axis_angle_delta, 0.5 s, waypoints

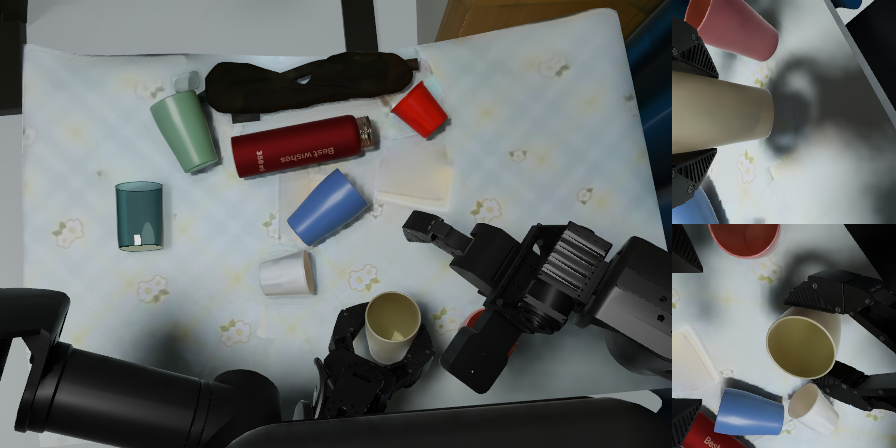R 240 -123 137, 19 22 -96, 61 74 29, 108. L 167 -56 95, 49 -43 -76, 49 86 -17, 66. Camera 159 19 1009, 15 -1 -99, -9 -100 0

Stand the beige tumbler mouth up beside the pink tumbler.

right position: 5.4 4.5 0.0; rotation: 0.90 0.44 -0.04 11.6; gripper: 10.8
left position: -1.2 0.3 -1.2; rotation: -0.10 -0.73 -0.67 17.0; gripper: 6.1
